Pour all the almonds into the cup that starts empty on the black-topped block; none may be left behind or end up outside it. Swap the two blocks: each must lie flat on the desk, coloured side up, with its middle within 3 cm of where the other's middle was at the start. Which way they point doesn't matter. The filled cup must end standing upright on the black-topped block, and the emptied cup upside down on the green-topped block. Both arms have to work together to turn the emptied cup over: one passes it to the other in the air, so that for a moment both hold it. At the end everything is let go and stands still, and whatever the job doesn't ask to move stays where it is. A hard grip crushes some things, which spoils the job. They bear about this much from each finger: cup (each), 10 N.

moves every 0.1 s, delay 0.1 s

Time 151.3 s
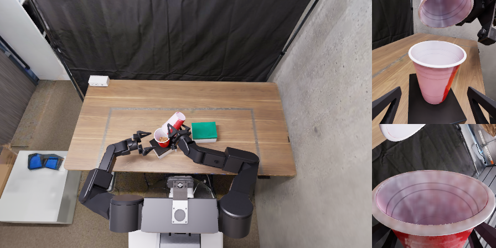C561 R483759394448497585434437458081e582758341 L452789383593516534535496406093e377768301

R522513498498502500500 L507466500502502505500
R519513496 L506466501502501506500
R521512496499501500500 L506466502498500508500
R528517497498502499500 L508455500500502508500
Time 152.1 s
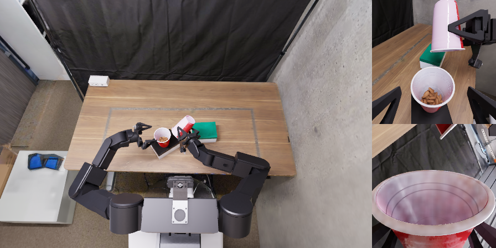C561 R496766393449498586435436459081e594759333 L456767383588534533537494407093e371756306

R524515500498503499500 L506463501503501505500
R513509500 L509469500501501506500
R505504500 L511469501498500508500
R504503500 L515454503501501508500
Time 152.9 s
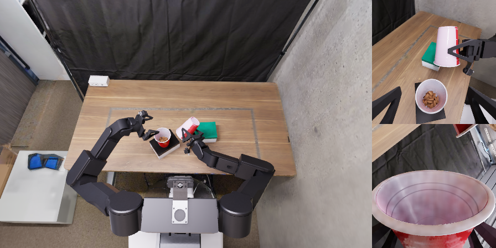C561 R501769392450499587434436461081e598758329 L461745385579553532541494409093e371744318

R504502500 L521467501502502504500
R503501501 L521474502500501504500
R502501501 L523475503498500507500
L531462504500502506500
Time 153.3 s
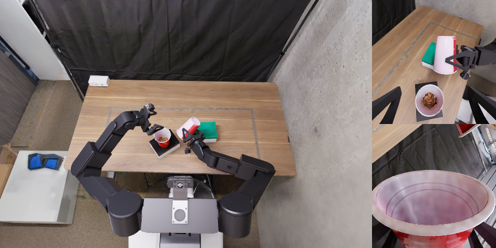C561 R502770392451499587433436462081e598759329 L468735387573560531543495410093e377740328

L523471502501502504500
L521477504500501504500e511467522
L523478506498499507500e514458524
L527468508500499509500
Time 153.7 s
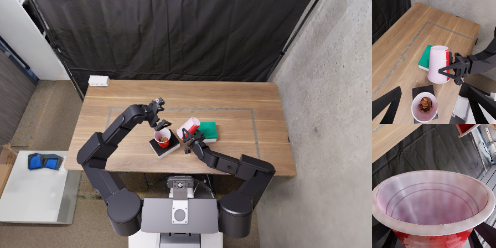C561 R502770392451499587433436462081e598759329 L478726386569566528541495409093e384732339

L521474507500500504500
L524484508497500506500e520462519
L525486511495497510500e524451520
L530476514498496512500
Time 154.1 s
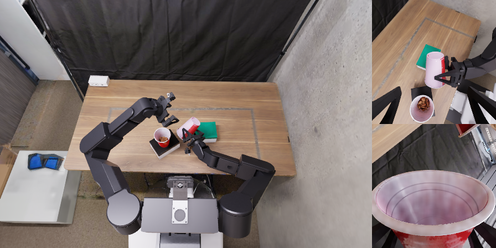C561 R502770392451499587433436462081e598759329 L487720387562574525542495409093e392719347

L535492509497499511500
L531514509495498513500
L522520511495496512500e528467511
L516521509497497510500e519468506
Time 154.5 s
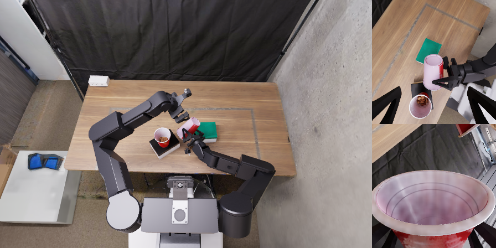C561 R502770392451499587433436462081e598759329 L500721389549585520544496410093e405707355

L506522509499497510500
L506531510498497508500
L506525506498498506500e512489503
L506528505497498506500e513486503
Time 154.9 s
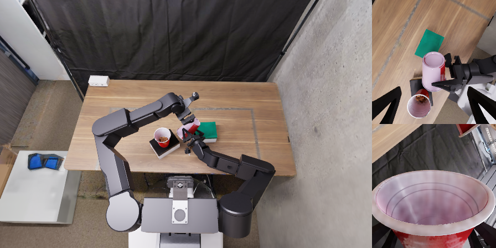C561 R502770392451499587433436462081e598759329 L504731390539590518546498411093e411701357

L503528507498498508500
L506529509499498507500
L510533507499499506500
L508537508499498504500e518501506
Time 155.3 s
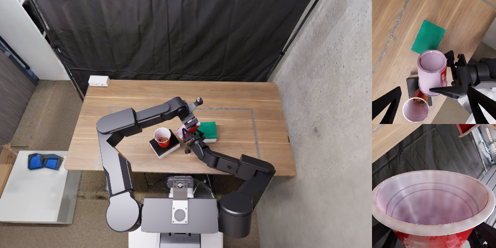C561 R502770392451499587433436462081e598759329 L506743391531594515547499412093e416699359

L505528508499498503500e514495504
L502521508500498503500
L505513510
L505516508
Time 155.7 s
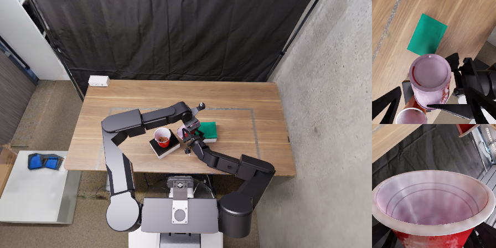C561 R502770392451499587433436462081e598759329 L509754392528595514548498412093e421701361

L502514507
L501512507e507498502
L502508508e507495501
L501508506
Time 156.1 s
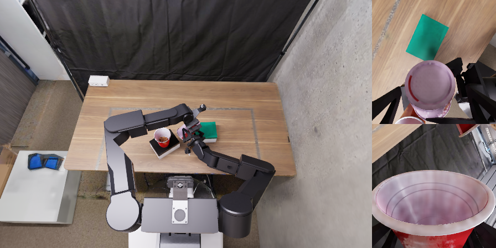C561 R502770392451499587433436462081e598759329 L510760392528595514548498412093e423703361

L502503507
L502504507
L502505507
L502507506
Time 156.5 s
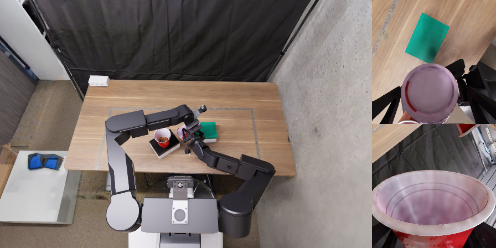C561 R502770392451499587433436462081e598759329 L511762393528595514548499412093e424703362

L501508506
L500505506
L499502506
L499500505
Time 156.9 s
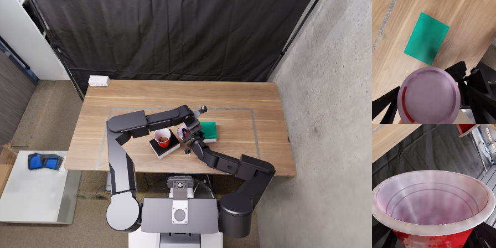C561 R502770392451499587433436462081e598759329 L512764393528595513548498412093e425704362

L499501505
L499501505
L499501505
L500500504
L500499503
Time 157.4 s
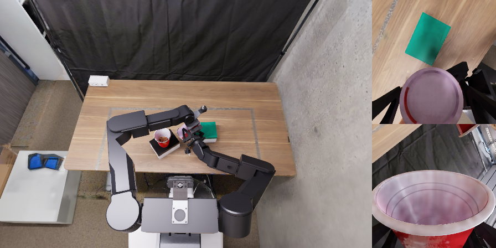C561 R502770392451499587433436462081e598759329 L512764394528595514549499413093e425704362

hold
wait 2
L500499501500500500495
L500499501500500500495
L500499500500500500495
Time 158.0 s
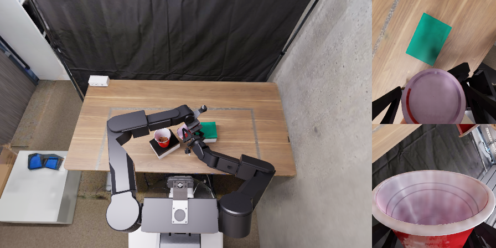C561 R502770392451499587433436462081e598759329 L512764394528595515549499413090e425704362

L500499500500500500495
L500500499500500500495
L501500499500500500495
L501500499500500500495
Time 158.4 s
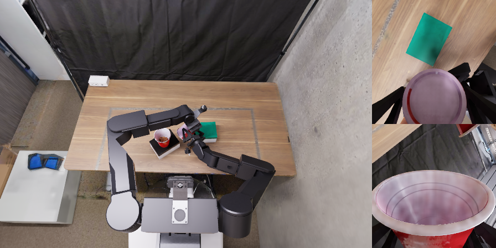C561 R502770392451499587433436462081e598759329 L512764395528595515549499413083e425704362

L501500499500500500495
L500500499500500500495
L500500499500500500495
L500500499500500500495
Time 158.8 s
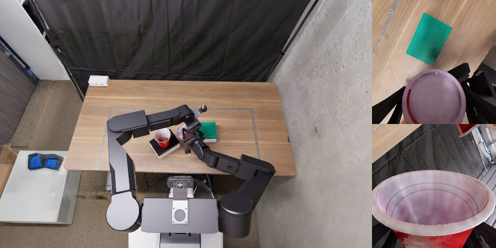C561 R502770392451499587433436462081e598759329 L512764395528595515549499413076e426704362

L500500500500500500495
L500500500500500500495
L500500500500501500495
hold
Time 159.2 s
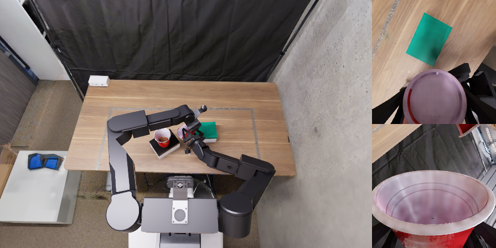C561 R502770392451499587433436462081e598759329 L512764395528595515549499413069e426704362

hold
hold
hold
hold
hold
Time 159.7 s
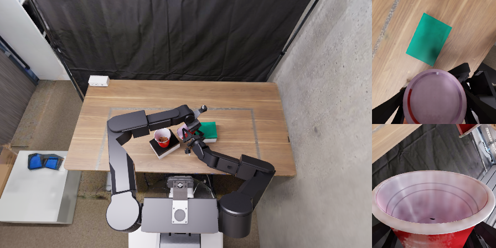C561 R502770392451499587433436462081e598759329 L512764395528595515549499413069e426704362

hold
R500499500500500500517
R500499500500500500518
R500499500500500500512
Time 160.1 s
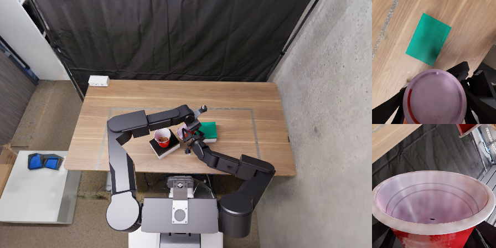C561 R502770392451499587433436462091e598759329 L512764394528595514548499412069e426704362

hold
hold
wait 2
R507499486
R515499473
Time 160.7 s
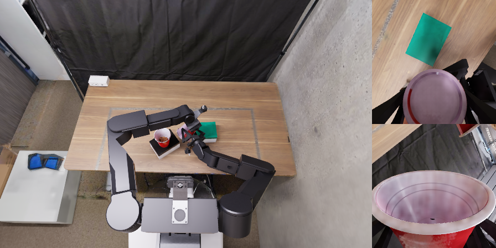C561 R503770392451499587433436462097e599759328 L512764394528595514548499412069e426704362

R511501474
R510502473
R513498471500499501500
R514500470
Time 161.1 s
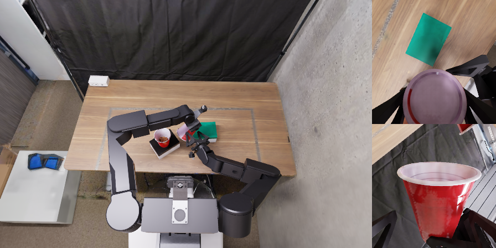C561 R509770384453499588432436463097e605758323 L512764394528595514548499412069e425704362

R523502483496504503500 L497498498501500497500
R528500493494508506500 L494495496503500494500
R527500496494508505500 L491494495503501495500
R530500500495509504500 L491494492503502494500
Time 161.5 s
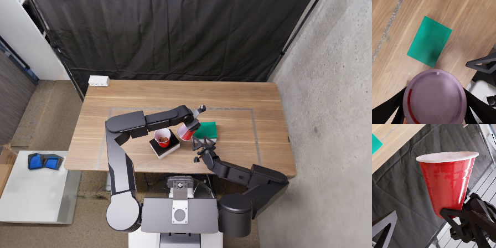C561 R519770379459502591433432471097e611757315 L510763395531593517549500413069e423704361

R530500503493509507500 L494493490504502491500
R527500502494508506500 L493494489503502492500
R514499500490506524500 L490494489503502492500
R500500497485503546500 L491491489505503489500
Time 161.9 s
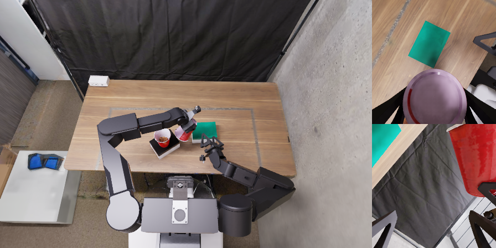C561 R530770381470506595440422486097e616756308 L507761393540589521548499412069e414706359

R501504499483505552500 L488490487505503488500
R501508502481505551500 L485491487505502488500
R500505502482505552500 L488490486506503488500
R500505501482505552500 L488490485505503488500
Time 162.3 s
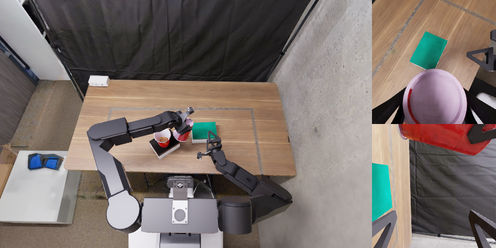C561 R531769380469506595509401509097e614766297 L502757390555579527546499411069e403709354

R499506501482505552500 L488490486505503488500
R498505501483505552500 L487489487506503488500
R497511511484508533500 L486489487506502488500
R497518521484509513500 L487490486505502488500
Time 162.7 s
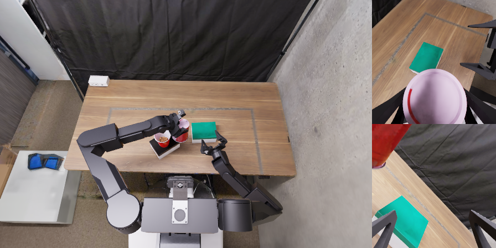C561 R532770381471508595572436527097e606777289 L498753387568567531543498410069e392713348

R495517529485508506500 L487490486505502488500e475517478
R496510533486509506500 L487490487506502489500e477517478
R495513532485509506500 L492493491503502493500
R493514531486508506500 L496497495
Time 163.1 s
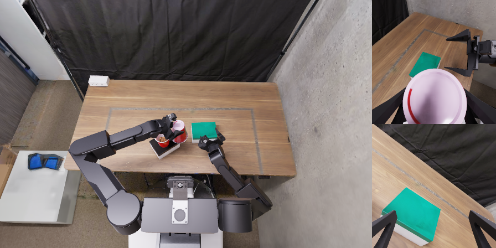C561 R532778390482528594582451530097e597783295 L493749383578554533541498409069e383718341

R494515532485508507500 L501497498
R494516532485509507500 L501498498
R494515532485509506500 L501498498
R493516531484508506500 L501498498
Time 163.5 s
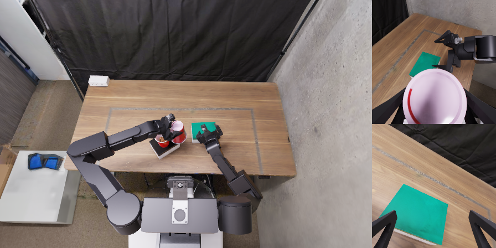C561 R531785401490547588589464529097e588785306 L492749383578553533540498408069e382718339

R494515532485509506500 L502499498
R495515532485509506500 L501500498
R492517531484509507500
R493517531484509506500
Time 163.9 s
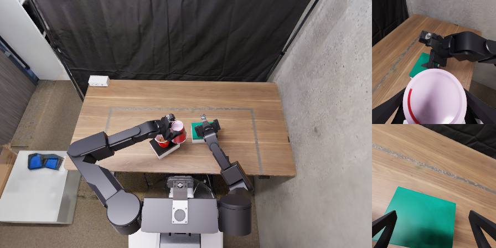C561 R530791412496564577594477524097e578784317 L492749382578552533540498408069e382718339

R493517531484508506500
R493517530484509506500
R495511519490506504500
R492510516491504504500
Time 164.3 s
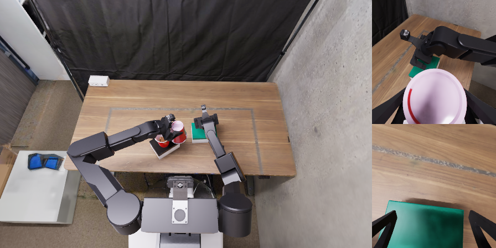C561 R530797423500578562598488516097e570780328 L492749382579552533540498408069e382718339

R493512515489504505500
R492511519489505504500
R492502514494503503500
R492505508495502503500
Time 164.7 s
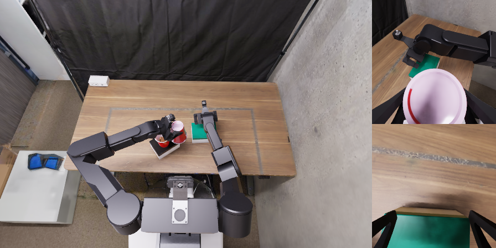C561 R530801429499585553599494511097e565776334 L492749382579552533540498408069e382718339

R494509506494502503500
R492507507494502503500
R491502508496502503500
R490502507496502502500
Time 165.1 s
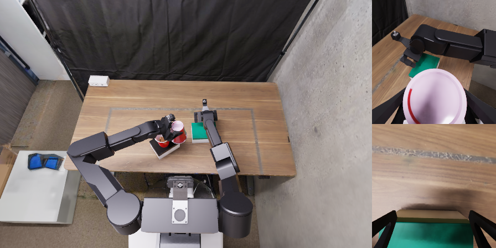C561 R530805431499588547600497508097e562773337 L492749382579552533540498408069e382718339

R491504506495502502500e493488512
R491504507496501503500e494487512
R494501506498500501500
R494501502
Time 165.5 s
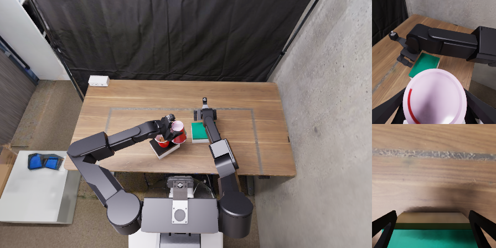C561 R530806433498591542600500505097e561770341 L492749382579552533540498408069e382718339

R492500500
R491498501
R491498501
R492498501
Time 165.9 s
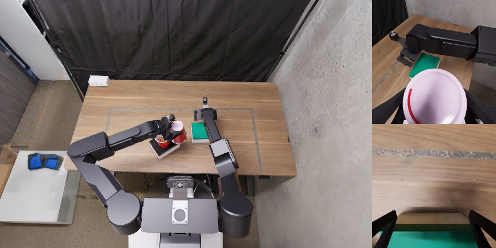C561 R530807433498591541600500504097e561769341 L492749382579552533540498408069e382718339

R495497501
R498499500
hold
hold
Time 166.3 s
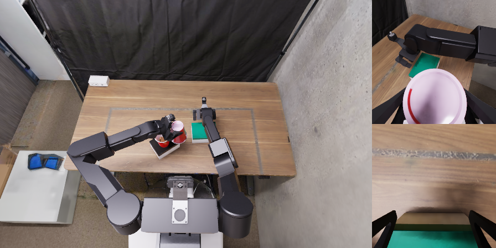C561 R528806433497591541600501505097e560769342 L492749382579552533540498408069e382718339

R500509499
R500518498
R501526495498501499500
R500529493
R500525488
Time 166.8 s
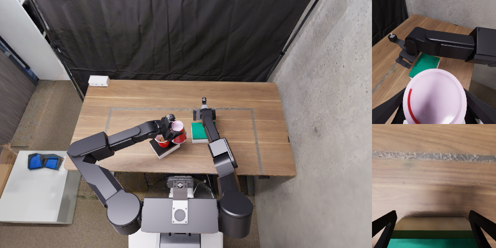C561 R529809435498590544600500504097e559769341 L492749382579552533540498408069e382718339

R501520483
R502513480
R503505480500501500500
R505501475
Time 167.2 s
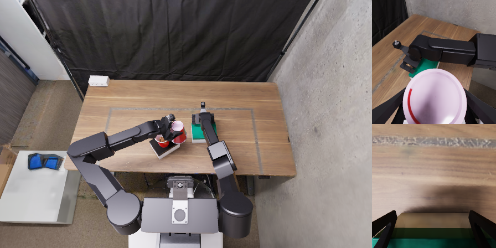C561 R527815430497591540600502504097e559773338 L492749382579552533540498408069e382718339

R509504468
R510506462501501498500
R509507459
R508507458500501499500
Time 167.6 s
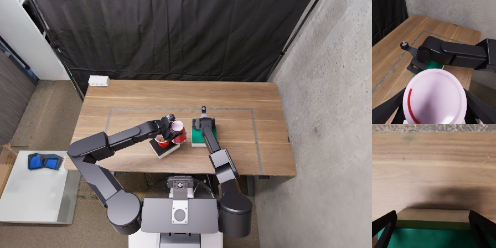C561 R527813419497591542600502502097e563780330 L492749382579552533540498408069e382718339

R508507457
R508508458
R508508457499501498500
R508509456499501498500e519511472
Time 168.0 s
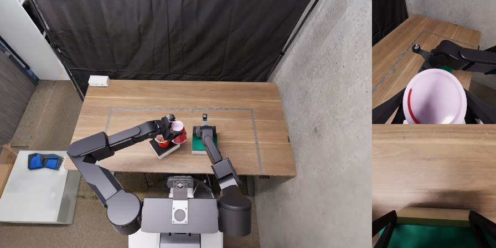C561 R528813406497590543600503501097e567787320 L492749382579552533540498408069e382718339

R507510459499501498500e519509474
R507511469498500497500
R505511472497500498500
R505512473497500498500
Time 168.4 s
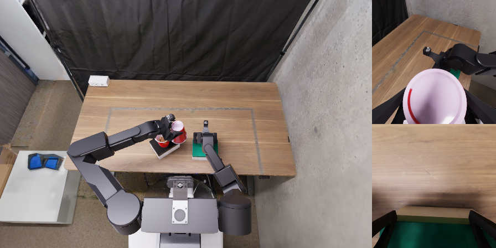C561 R528812396498590544600503499097e571789313 L492749382579552533540498408069e382718339

R506512473
R507513476498501498500
R507513480497501498500e514499491
R507513481497500498500e515497494
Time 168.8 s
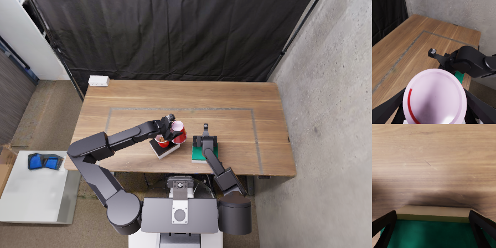C561 R528812390498589545600503498097e572791310 L492749382579552533540498408069e382718339

R507513483496499497500
R507513483496500497500
R507514481497500498500
R506514480497500498500
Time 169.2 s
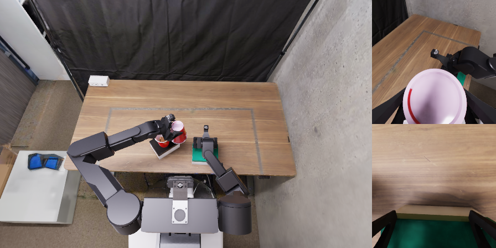C561 R528812388498590544600503498097e575790310 L492749382579552533540498408069e382718339

R506514482496500498500e513498494
R506515485496500498500e512497497
R507514488496500498500
R507514490496500498500
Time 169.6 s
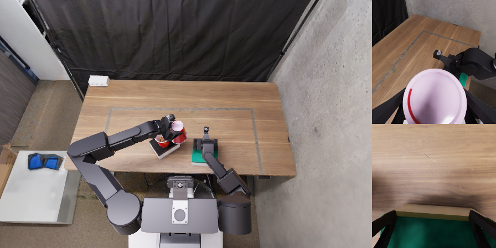C561 R528811386498589545600503498097e577789309 L492749382579552533540498408069e382718339

R506514490496500498500
R507514490496500498500
R506514490496500498500
R507514490496500498500
R506514490496500498500
R506514490496500498500
R506514490496500498500
R506514490496500498500
R507514490496500498500
R506514490496500498500
R506501490496500498500
R506487491496500498500
R511477496500497499500
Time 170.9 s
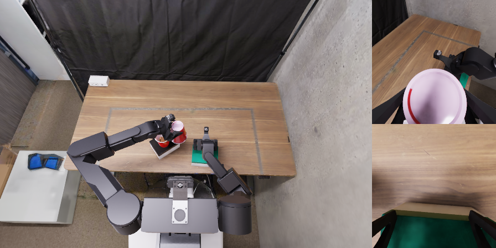C561 R528811384498591541600503498097e579788310 L492749382579552533540498408069e382718339

R515469502505493501500e530481506
R524475504508489504500e545477496
R532485504510486504500
R534496499508486505500
